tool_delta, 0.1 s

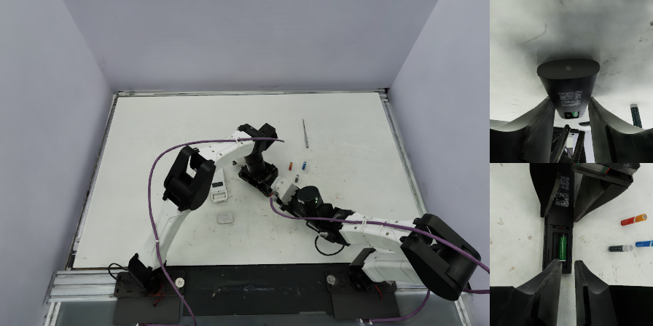R 127 904 421, -48 55 68, 59 -38 72, 13. L 69 936 472, 20 97 -16, 65 -1 76, 40. Camera 950, -1 85 52, 100 2 0

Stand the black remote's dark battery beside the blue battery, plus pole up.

R499496507499501502499 L504498505501502498485
